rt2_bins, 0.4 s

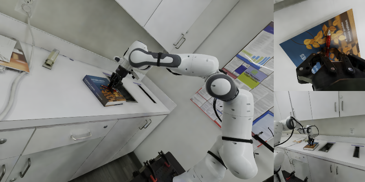R 688 154 55, -3 1 -100, -95 32 3, 40. Camera 176 791 401, 46 -84 -29, -60 -53 60

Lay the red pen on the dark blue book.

0 123 127 151 129 129 129 112
